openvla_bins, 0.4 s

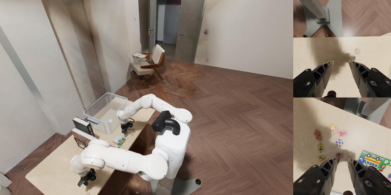R -210 355 1409, 0 79 61, -15 60 -79, 27. L -409 604 1012, 0 79 61, -47 54 -70, 39. Camera 1169, 0 -79 -61

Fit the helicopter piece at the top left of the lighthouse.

126 129 134 127 116 120 83 128 128 128 128 128 128 118
